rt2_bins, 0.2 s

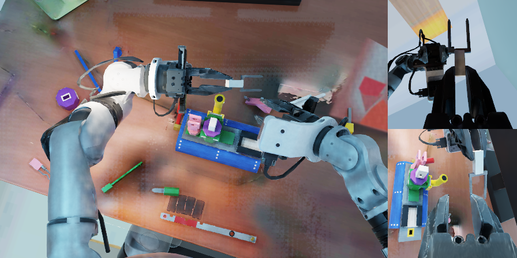R 324 -51 212, 35 75 -56, 87 -4 49, 25. L 352 20 213, 15 -98 13, 90 19 39, 12. Camera 97 3 961, 22 6 -97, 26 -96 0

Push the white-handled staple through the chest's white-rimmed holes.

0 128 128 127 128 128 128 179 118 118 121 154 120 110 255
